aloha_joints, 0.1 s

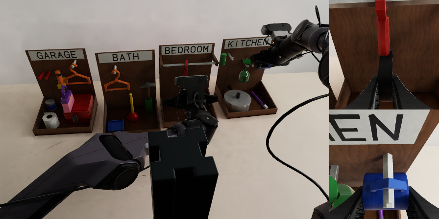R joints -22 129 -107 21 35 -32, 588 -409 144, 65 4 -76, 7 -100 0, 41. L joints -59 162 -137 -88 -58 72, 509 -123 107, 99 5 -16, 5 -100 0, 13. Camera -132 -8 579, 76 -5 -65, -7 -100 0
[-1.023, 2.823, -2.397, -1.539, -1.013, 1.265, 0.13, -0.392, 2.252, -1.873, 0.372, 0.609, -0.565, 0.41]

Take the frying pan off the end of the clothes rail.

[-1.020, 2.803, -2.354, -1.519, -1.019, 1.238, 0.02, -0.392, 2.251, -1.872, 0.374, 0.608, -0.566, 0.60]
